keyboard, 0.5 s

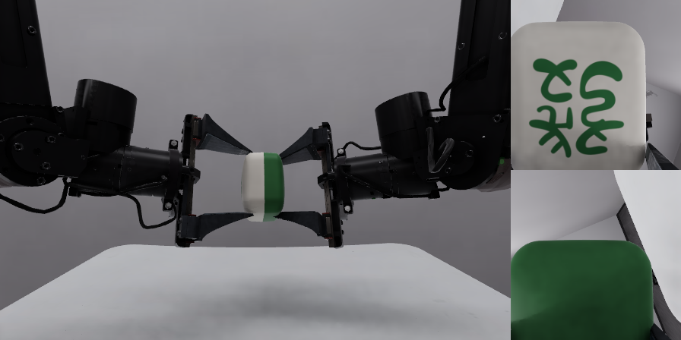R 31 40 387, -91 14 39, -2 92 -39, 77. L -17 28 361, 91 14 39, -1 -93 36, 87. Camera 203, 0 3 100, 100 1 0

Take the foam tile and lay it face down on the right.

R> d18 f1 s2 i2 q2 l7 x5 L> a26 r5 s11
